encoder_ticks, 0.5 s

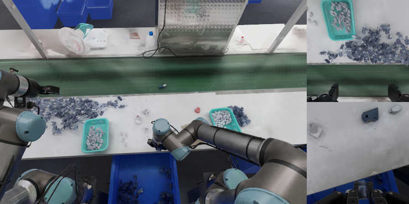R joints 126 -91 136 -134 -90 -126, 220 -58 58, 0 0 -100, -29 -96 0, 18. L joints 72 -125 111 -104 -82 -15, 381 440 428, 48 -1 -88, 2 100 -1, 88. Camera -93 -2 1047, 54 -4 -84, -5 -100 1
3486,1010,3590,522,1024,609,18,2870,622,3313,869,1109,1877,88

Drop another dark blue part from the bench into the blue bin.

3599,985,3637,501,1024,643,0,2870,622,3313,869,1109,1877,88
